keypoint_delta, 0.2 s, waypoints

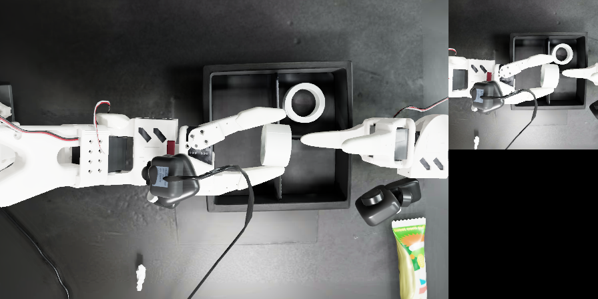R 105 412 -34, -100 -2 1, -2 100 -2, 68. L 57 404 -41, 100 2 -5, -5 1 -100, 41. Camera 522, 3 99 -10, 100 -3 0

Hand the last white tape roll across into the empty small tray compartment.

R491510495502491500499500500 L501496503501501519499501481
